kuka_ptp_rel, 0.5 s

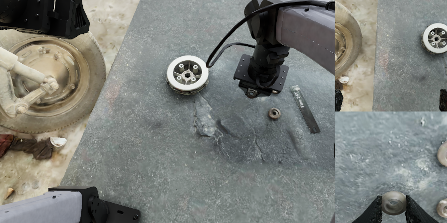R joints 21 119 88 -58 0 31, 365 -79 31, 0 0 -100, -19 -98 0, 25. L joints 12 77 99 -85 6 10, 273 263 311, 46 0 -89, 1 -100 0, 94. Camera 53 0 568, 37 20 -91, 24 -96 -11

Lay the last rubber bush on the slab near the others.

R: PTP_REL {A1 0.08, A2 0.06, A3 -0.08, A4 0.16, A5 0.00, A6 0.04}
R: GRIP(20.9)
